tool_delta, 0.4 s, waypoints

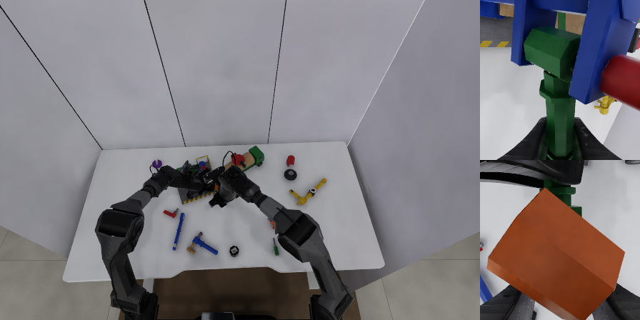R -57 926 446, -12 98 13, 80 2 60, 38. L -108 935 509, 69 70 21, 58 -70 41, 18. Camera 1071, 0 83 56, 100 1 0

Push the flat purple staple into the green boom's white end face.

R499500498501500499501 L499501500499499500482
